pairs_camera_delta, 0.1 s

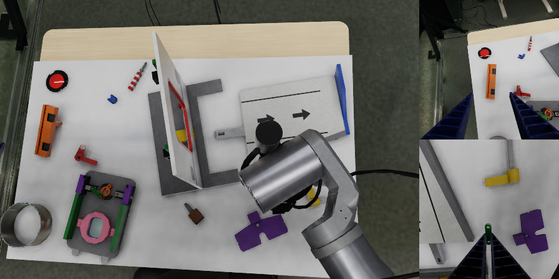R 132 92 785, 16 17 97, 7 98 -18, 9. L -430 7 729, 23 -54 81, 97 17 -16, 60. Camera 856, -13 -21 -97

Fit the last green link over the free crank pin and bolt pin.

R: position x=+8 y=-6 z=-20 rotation rx=+3.7 ry=+1.6 rz=-12.8 grip=-9 | L: grip=-1
